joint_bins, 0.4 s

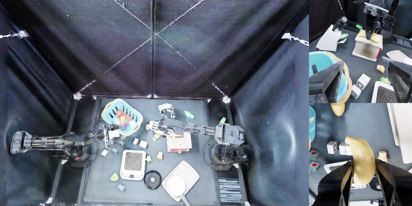R joints -13 8 -2 0 74 96, 90 -40 181, 5 15 -99, -31 -94 -15, 27. L joints 11 -46 73 -17 -20 1, 79 171 229, 28 -95 -14, -92 -30 25, 62. Camera -215 -3 1243, 44 -1 -90, 2 -100 2

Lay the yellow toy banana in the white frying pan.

148 117 145 129 121 125 0 128 128 128 128 128 128 255
